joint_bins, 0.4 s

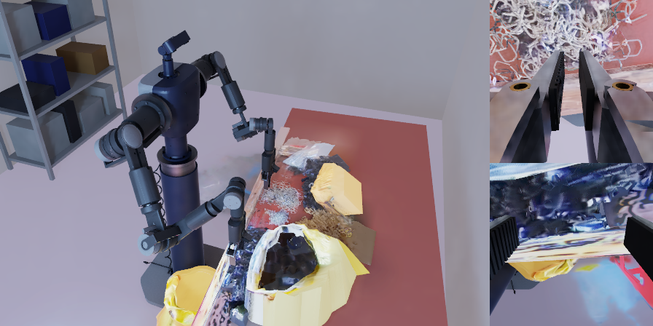R joints -57 63 88 -103 34 135 11, 458 -420 126, -2 0 -100, 0 -100 0, 74. L joints -119 -99 149 -99 -25 121 -66, 405 112 62, -2 0 -100, -8 -100 0, 11. Camera 879 -1470 1319, -29 77 -56, 94 35 0

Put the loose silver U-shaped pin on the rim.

128 128 128 128 128 128 128 251 139 148 140 105 112 137 109 28
